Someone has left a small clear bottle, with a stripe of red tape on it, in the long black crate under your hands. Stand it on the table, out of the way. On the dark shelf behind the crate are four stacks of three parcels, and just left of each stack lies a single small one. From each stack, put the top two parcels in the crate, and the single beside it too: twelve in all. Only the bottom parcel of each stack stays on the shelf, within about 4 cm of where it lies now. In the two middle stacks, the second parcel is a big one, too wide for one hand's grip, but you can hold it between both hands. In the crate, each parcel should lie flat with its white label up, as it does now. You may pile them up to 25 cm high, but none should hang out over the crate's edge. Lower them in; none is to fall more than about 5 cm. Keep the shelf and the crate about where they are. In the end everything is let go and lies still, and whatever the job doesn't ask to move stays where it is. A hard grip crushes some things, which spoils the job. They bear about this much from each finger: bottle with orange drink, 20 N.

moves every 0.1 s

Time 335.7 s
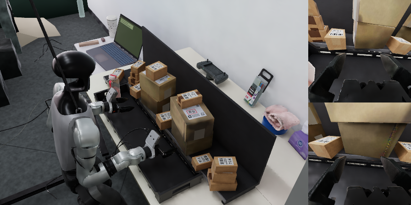C539 R518727463584513553554500416082e440725418 L470728529591518538541484410082e391723487

L487498501
L474497501501500501500
L467492502
L467488502502501499500
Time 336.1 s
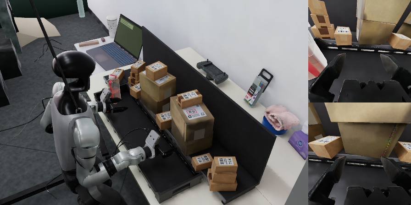C539 R518727463584513553554500416082e440725418 L461728529590521539542486410082e385719485

L468487504503502499500
L467487505503503500500
L467487508503505501500
L467487509503506501500
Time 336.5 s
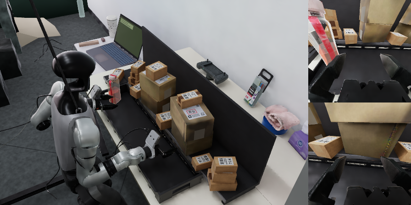C539 R518727463584513553554500416082e440725418 L450725531591521535537490408082e377713484

L468488514503509501500
L468490517502511502500
L470491524502514503500
L472492528502516503500
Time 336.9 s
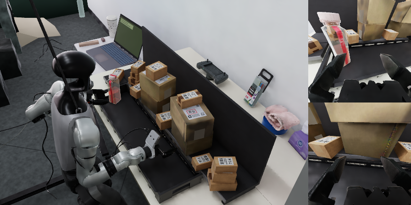C539 R518727463584513553554500416082e440725418 L441723536595524518521494402082e372707492

L478493533502517503500
L482493536502516503500
L486493536502515503500
L489494532502512502500
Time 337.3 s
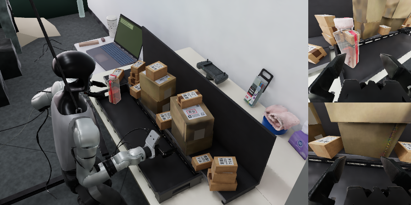C539 R518727463584513553554500416082e440725418 L437721547596528496497497400082e374705507

L491495528502509502500
L492496518501504501500
L493497515501502501500
L495496514501503501500
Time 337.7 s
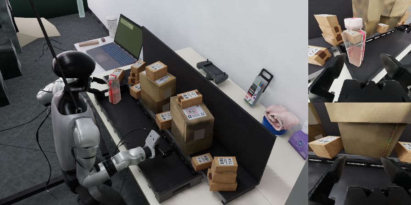C539 R518727463584513553554500416082e440725418 L436721552595529488489497401082e378704514

L497495515502503501500
L496496514501502501500
L496496513501502500500
L497495513501502500500
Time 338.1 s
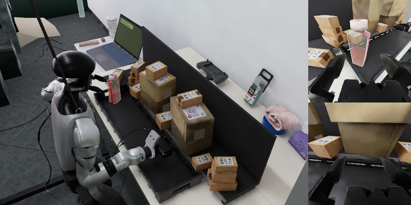C539 R518727463584513553554500416082e440725418 L436720556594530483484497401082e381703519

L497496512501502501500e506490513
L497496510e503489510
L497494508
L498494505501499498500
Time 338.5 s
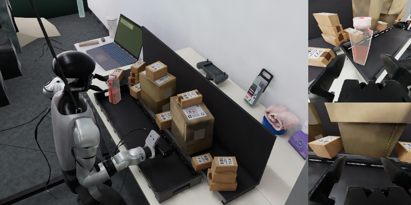C539 R518727463584513553554500416082e440725418 L436721557593532481481497402082e383701522

L499493505502499498500
L499493505502499498500
L499493505501498498500
L499493504
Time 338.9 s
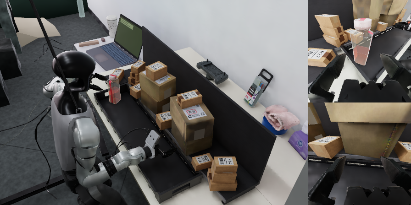C539 R518727463584513553554500416082e440725418 L435720558593532482481498402082e383701522

L499495503
L500498502
hold
hold
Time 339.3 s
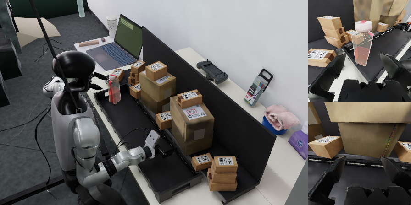C539 R518727463584513553554500416082e440725418 L435719558593531482482498402082e383701522

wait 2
L510503498500503500500
L521506496500505500500
L516507496500504501500
L514510496500504502500
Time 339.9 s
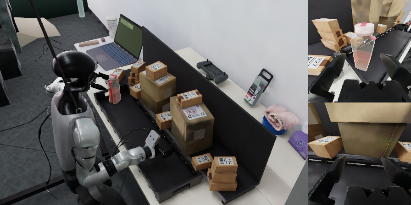C539 R518727463584513553554500416082e440725418 L441720558593529479478499402082e386702524

L515510496500504502500
L517509495500505502500
L509509496500503502500
L508508496500503502500
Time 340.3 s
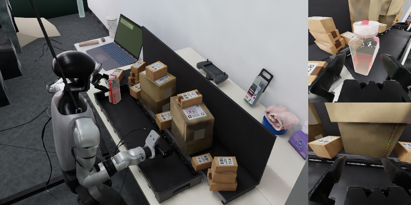C539 R518727463584513553554500416082e440725418 L446721557592530475474499403082e389702525

L508506497500503501500e504496505
L509506496500503501500e505496505
L508505496
L510503497500502499500
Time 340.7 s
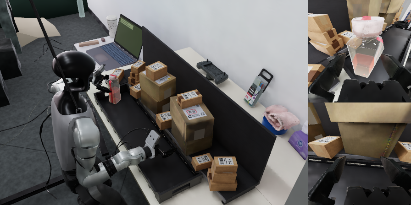C539 R518727463584513553554500416082e440725418 L448723556591531473472498404082e391702527

L510503497500503499500
L508504497
L503506496
L501504497
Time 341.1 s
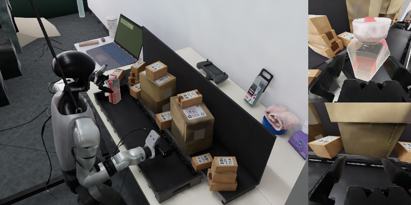C539 R518727463584513553554500416082e440725418 L450723556591530472471499404082e393702527

L501503497
L501503498
L501502497
L501502498
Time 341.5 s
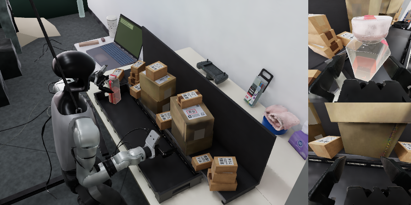C539 R518727463584513553554500416082e440725418 L451723556591531471470499405082e393702527

hold
hold
hold
hold
L500500500500500500494
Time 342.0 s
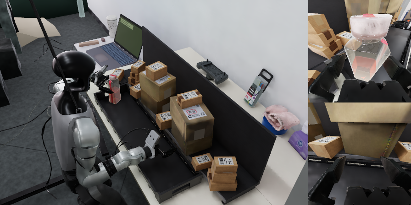C539 R518727463584513553554500416082e440725418 L451724556591531471470499405081e393702527

L500499500500500500494
L500500500500500500489
L500500500500500500489
L500499500500500500489
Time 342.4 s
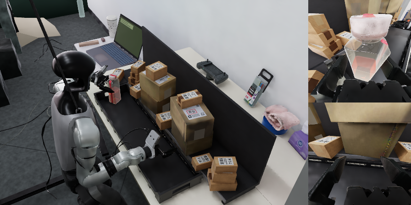C539 R518727463584513553554500416082e440725418 L451724556591531471470499405066e393702527

L500499500500500500489
L500500500500500500489
L500500501500500500489
L500500501500500500489
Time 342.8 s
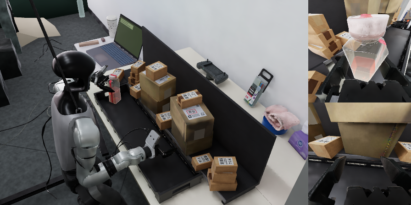C539 R518727463584513553554500416082e440725418 L451724555590531470469499405059e393702527

L500500501500500500494
L500500500500500500494
L500494500500500500494
L500488500500500500504
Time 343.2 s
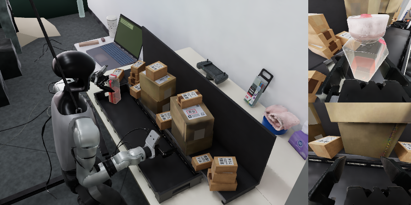C539 R518727463584513553554500416082e440725418 L450724555590532470469498405059e392702527

L500477500
L502466501
L503473501
L504483500
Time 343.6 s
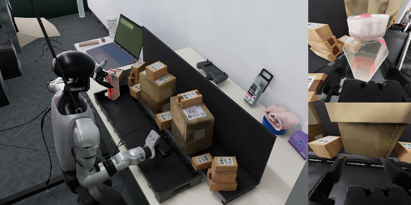C539 R518727463584513553554500416082e440725418 L450717555590533470469498405059e390698528

L502492501
L502493501
L501494501
L501494501
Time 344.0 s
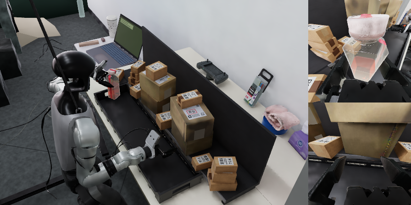C539 R518727463584513553554500416082e440725418 L450716555590531470469498405059e390698528

L501495501
L501497501
hold
hold
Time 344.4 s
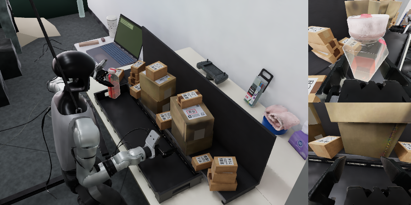C539 R518727463584513553554500416082e440725418 L451715556590531470469498405059e389697528

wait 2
L498491498500497500500
L497481496500494500500
L494470497500491500500
L492462502501488498500
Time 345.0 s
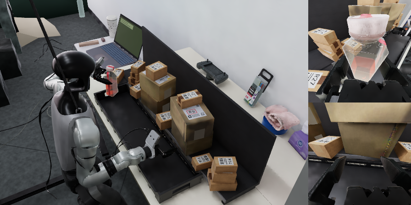C539 R518727463584513553554500416082e440725418 L448710555592533478478497402059e383694526

L486465511501485498500
L482469518501483497500
L479478525501481497500
L477486529501479498500
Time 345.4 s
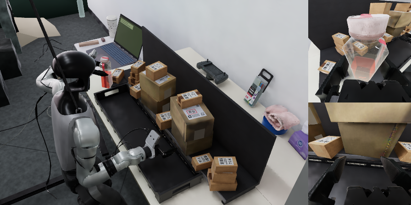C539 R518727463584513553554500416082e440725418 L442701561595532498498498400059e377689522

L476495530501478499500
L476499530501478499500
L477503528500479500500
L478506528500479500500
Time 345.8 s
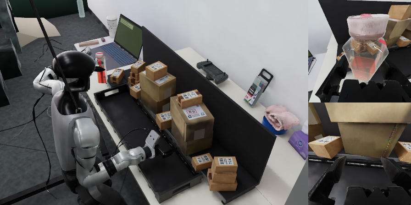C539 R518727463584513553554500416082e440725418 L435700571593531522523499403059e375690520

L478509527500478500500
L478511527500477500500
L479512526500478501500
L480512525500478501500
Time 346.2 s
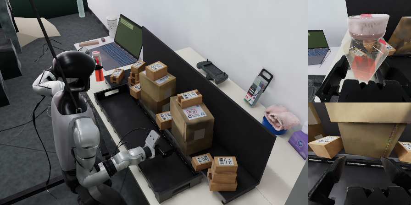C539 R518727463584513553554500416082e440725418 L429703580584530545548498412059e374693518

L480515524500478502500
L480517523500478502500
L481519522500479502500
L480520522500479502500
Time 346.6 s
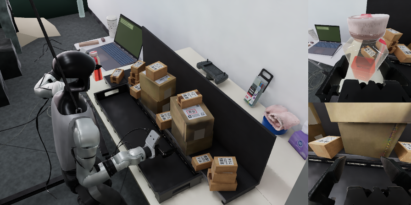C539 R518727463584513553554500416082e440725418 L424708588570530565569497427059e376696517

L479523523500479502500
L478526523500478503500
L480526521500480503500
L483524517501484503500
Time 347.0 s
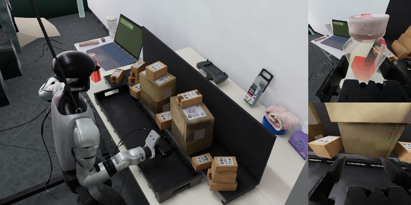C539 R518727463584513553554500416082e440725418 L419715596552531579584496446059e379701518

L485521514501487503500
L489515508501492503500
L492513505501494503500
L494512503501495503500
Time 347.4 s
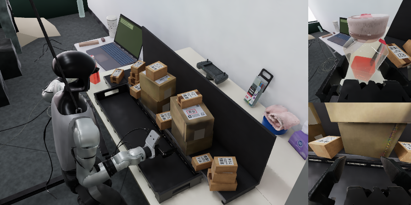C539 R518727463584513553554500416082e440725418 L416720599543532584589497455059e382704519

L495512503501495503500
L495510503501496503500
L496509502501497503500
L496509502501497502500
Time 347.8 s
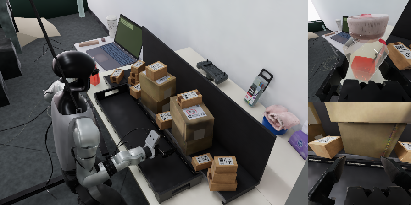C539 R518727463584513553554500416082e440725418 L415723600539532586592497460059e383705519

L497510502501497502500
L497508501501498502500
L498505500501499503500
L498505499501500503500
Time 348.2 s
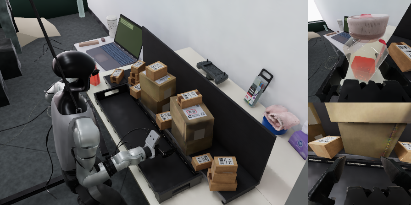C539 R518727463584513553554500416082e440725418 L415724601537531588592497462059e384706519

L498505498
L498505498
L499504498
L499504498
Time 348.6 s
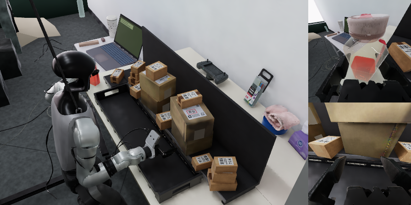C539 R518727463584513553554500416082e440725418 L415724601537530588592498462059e384707519

L499504498
L499504498
L499503499
L499503499
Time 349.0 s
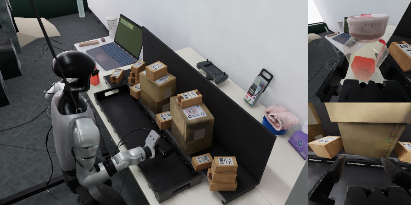C539 R518727463584513553554500416082e440725418 L415725601537530588592499462059e384707519

L499503499
L500502499
L500502500
L500502500
L500502499
L499502500
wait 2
L499502500
R500500500500500500486 L499502500499500500523
R500500500500500500486 L499502500499500500523
R500500500500500500492 L501495501502500499514
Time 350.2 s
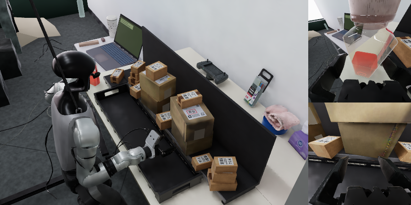C539 R518727463584513553554500416069e440725418 L414728600536534587593499462080e384707518

L503490502503500499500
L503491502503500499500
L501494502
L500496501
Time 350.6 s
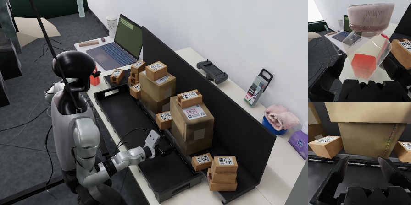C539 R518727463584513553554500416069e440725417 L415726600536532588593499462081e384707518

R503497495 L496496495
R505494490 L492496490
R510487482 L490495479
R513482477 L488497471
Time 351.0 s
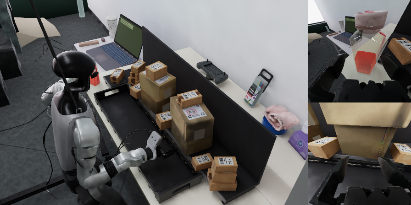C539 R521725459584513553554499416069e441725415 L411725595535532588593501462081e380706514

R515478473 L496495466498501499500
R515477472 L504494465
R515476471501502500500 L515496467497502500500
R515475471502503500500 L521499468496502501500
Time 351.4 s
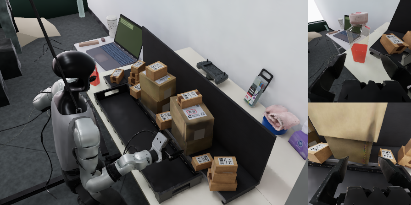C539 R526717449584513552553499415069e446723411 L413723584537533587592500461081e374706506

R516475470501505499500 L527501471496503501500
R516475469501506499500 L529505472495503501500
R517475469500507500500 L531506476494503502500
R517475470500508501500 L532506477494504502500
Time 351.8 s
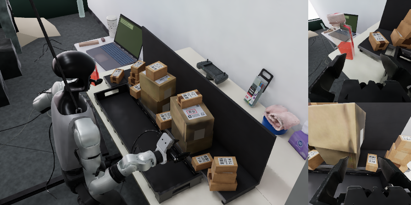C539 R531709439588512547547499412069e452721408 L423722576539537584591500458081e375707505

R518477470499510503500 L533507478494506503500
R519480470499512504500 L533507478494507503500
R521483471498513506500 L534507479494509504500
R521485473498514507500 L534507479494510504500
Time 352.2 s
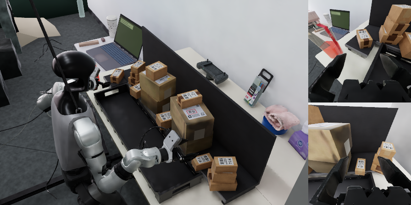C539 R537700431592515535536498407069e461718407 L435723569545542579587500450081e378708509

R522490474497514509500 L534507479495511504500
R522494476497514510500 L533508479495512503500
R523497478497514511500 L533508479495513503500
R523499480498514511500 L534508479495513503500
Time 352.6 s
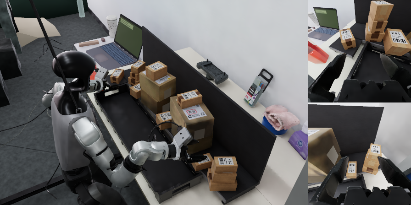C539 R545696424595525520522498402069e472712409 L447723563555546570578500438081e383709514

R524502482497514511500 L534508479496512504500
R525503482497514511500 L533509478496512504500
R517504487498510508500 L520509485497508503500
R515504489499508507500 L517509486497506503500
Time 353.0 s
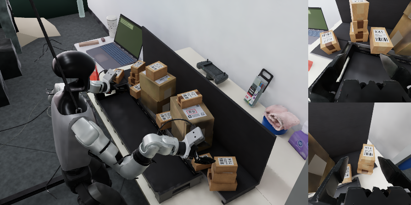C539 R552697420593536507509497400069e480706413 L457724557562549561570500429081e388710518

R516503491499508505500 L517508487498505503500
R517500492499508505500 L520507486498505502500
R512500493499506503500 L512508490498503502500e511507500
R510499493499504502500e505490497 L509507491498502502500
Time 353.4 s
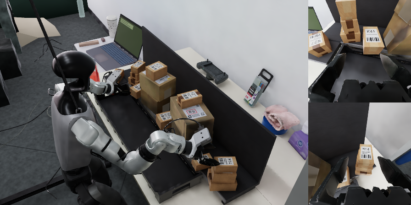C539 R557698418591541500502496400069e483702415 L463725553565550557567500425081e392711520

R509498494499504501500e504491496 L509506491
R510496498 L510505492
R508497500501502501500 L509505492
R508496497 L507505493
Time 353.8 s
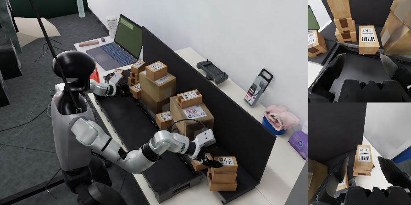C539 R559699417590543497499495400069e484700414 L466726551564551557566500425081e395713520

R508496497501503500500 L507505494
R508496496 L508505494
R507495497501503500500 L507504494
R504496498 L505503495
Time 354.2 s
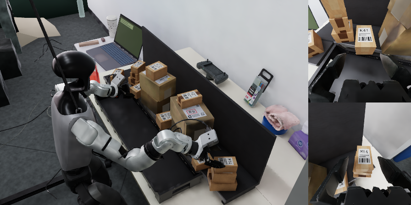C539 R561700417589545496497496400069e485699415 L468726550564551557566500425081e397714520

R503494497 L502503497
R502494497 L502502498
R502494497 L502502498
R502493497 L502502498
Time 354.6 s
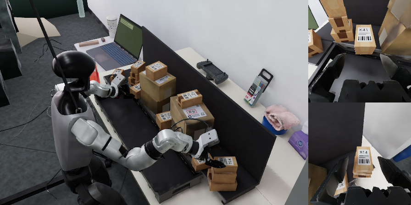C539 R562699417589545495497496400069e485698415 L468727550564552557566500425081e398714519

R501495498 L502501498
R501496498
R500498499
hold
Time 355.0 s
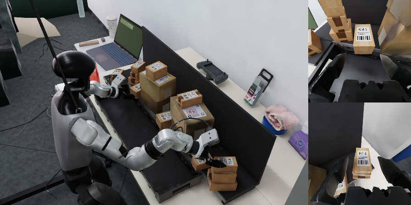C539 R562698416590544495496496400069e485698415 L469727549564552556566500425081e398714519

hold
hold
hold
R502507501 L508503507500500500494
R504513500 L516505514500500500494
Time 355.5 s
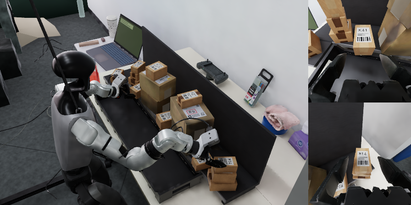C539 R562699416590543495496497400069e485698415 L470727551564552557566501425077e399714520

R504512500 L513505512499500500494
R504513501 L511506512
R504513502 L511505512
R504514501 L513504513
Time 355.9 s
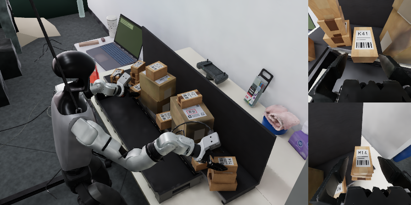C539 R564702416590543494495497400069e485699415 L475729555564552556566500425073e404714522

R502510501 L508503508
R502508501499501500500 L507502507
R502508501 L507501506501501499500
R502508500 L507501507
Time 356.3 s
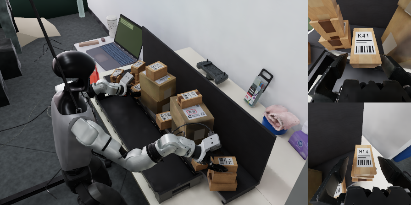C539 R564704416590543494495496400069e484700416 L478730557564553556566500425073e407714523

R501508499 L507500507
R501508501 L507499507
R501508501 L507499507
R501508501 L506500506
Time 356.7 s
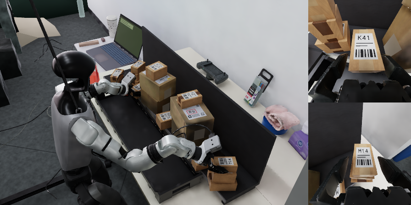C539 R565706416590543493494496400069e484701416 L480731559564552556566500425073e409713523

R501506501 L504499504
R500504501 L502498502
R500503501 L502497501
R500502501 L502497501
